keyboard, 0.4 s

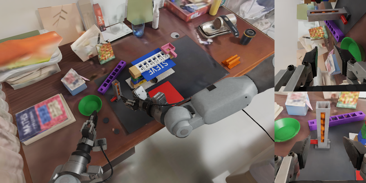R -55 690 408, -61 47 63, 72 -1 70, 57. L -179 671 294, 9 26 96, -2 97 -26, 28. Camera 814, -1 86 52, 100 1 0

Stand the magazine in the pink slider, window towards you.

R> a6 f8 s2 x1 L> w1
